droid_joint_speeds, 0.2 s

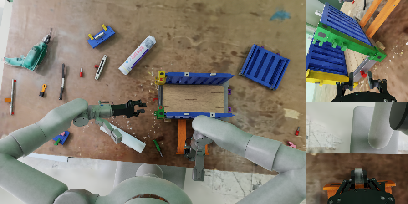R joints 108 38 -133 -118 12 -33 65, 176 -159 48, -47 -7 -88, -14 99 0, 16. L joints -89 70 128 -109 -2 -32 4, 352 95 106, 26 -91 -33, -60 11 -79, 31. Camera 265 32 1150, 12 2 -99, 16 -99 0

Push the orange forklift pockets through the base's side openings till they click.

[0.05, 0.06, 0.02, -0.11, -0.15, 0.12, -0.04, 1.00, 0.00, 0.00, 0.00, 0.00, 0.00, 0.00, 0.00, 0.55]
